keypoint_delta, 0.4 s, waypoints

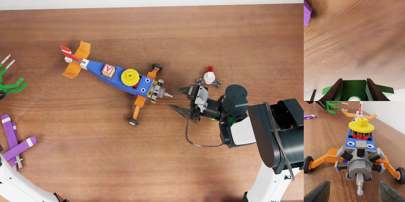R 65 807 317, -92 16 36, 35 -11 93, 53. L -496 843 351, 22 87 44, -83 -6 55, 26. Camera 904, -1 93 36, 100 1 0

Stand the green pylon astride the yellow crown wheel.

R478509516502500509503504500 L544432496507495501458501523
